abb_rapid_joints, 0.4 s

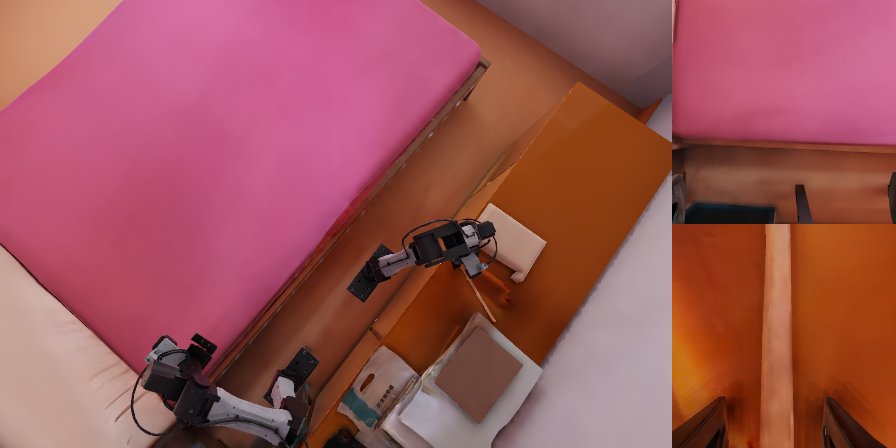R joints -122 114 57 -29 28 81, -240 -466 330, -44 19 -88, 41 91 0, 48. L joints 14 76 99 -83 5 12, 275 281 678, 50 3 -87, 1 -100 -3, 98. Camera 56 -87 1728, 12 -15 -98, -79 -62 0
T_ROB_R: MoveAbsJ [-121.6,114.0,56.8,-28.6,28.4,81.2], vmax, fine, tool0;
T_ROB_R: g_MoveTo 48.2;
T_ROB_L: MoveAbsJ [13.9,76.2,98.9,-83.2,5.1,11.9], vmax, fine, tool0;
T_ROB_L: g_MoveTo 98.2;

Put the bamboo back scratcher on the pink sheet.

T_ROB_R: MoveAbsJ [-121.6,113.5,56.4,-28.9,27.6,81.2], vmax, fine, tool0;
T_ROB_R: g_MoveTo 0.0;
